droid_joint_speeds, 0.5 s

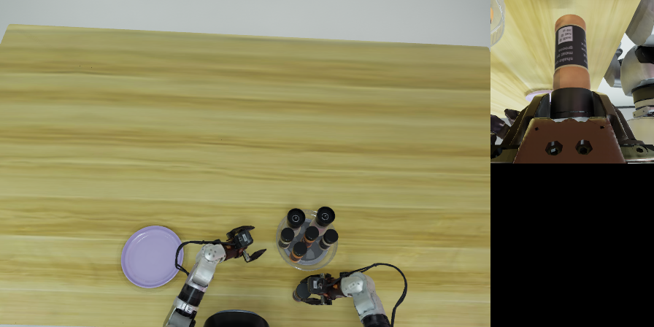R joints 4 -72 18 -2 26 -11 71, 169 -177 140, -2 71 -70, -100 0 2, 40. L joints -17 5 -20 0 10 33 -45, 308 -45 134, 44 -77 -46, 87 50 0, 65. Camera 21 -2 1218, 44 0 -90, 5 -100 2

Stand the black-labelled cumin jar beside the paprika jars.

[-0.40, 0.11, 0.00, 0.53, 0.08, 0.22, 0.11, 1.00, 0.00, 0.00, 0.00, 0.00, 0.00, 0.00, 0.00, 0.17]
